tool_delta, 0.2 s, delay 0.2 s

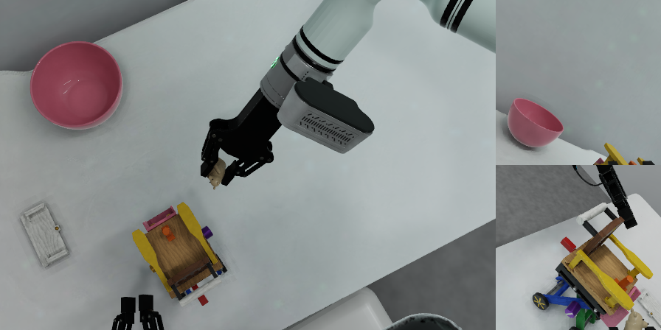R -38 740 172, -54 69 -48, -84 -48 25, 24. L -140 767 2, -6 8 99, 83 -55 10, 23. Camera 949, 0 97 23, 100 0 0

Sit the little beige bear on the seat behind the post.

R501501501499501501476 L515504498498495533500
